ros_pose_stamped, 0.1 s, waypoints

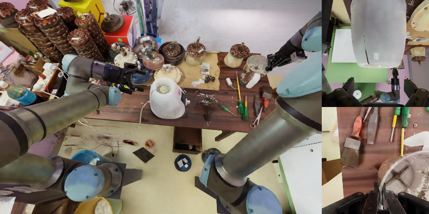R 657 -517 149, 0 11 -99, 2 99 11, 5. L 433 145 266, 5 -94 -35, 100 5 0, 88. Camera 77 10 773, 42 8 -91, 10 -99 -4
right_pose: {position: {x: 0.6567, y: -0.5170, z: 0.1489}, orientation: {x: -0.010, y: -0.998, z: -0.055, w: 0.001}}
right_gripper: {position: 0.0051}
left_pose: {position: {x: 0.4329, y: 0.1452, z: 0.2663}, orientation: {x: 0.565, y: 0.595, z: -0.395, w: 0.414}}
left_gripper: {position: 0.0876}

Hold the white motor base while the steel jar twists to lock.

right_pose: {position: {x: 0.6541, y: -0.5033, z: 0.1989}, orientation: {x: -0.009, y: -0.998, z: -0.055, w: 0.001}}
right_gripper: {position: 0.0000}
left_pose: {position: {x: 0.4328, y: 0.1452, z: 0.2661}, orientation: {x: 0.568, y: 0.589, z: -0.397, w: 0.416}}
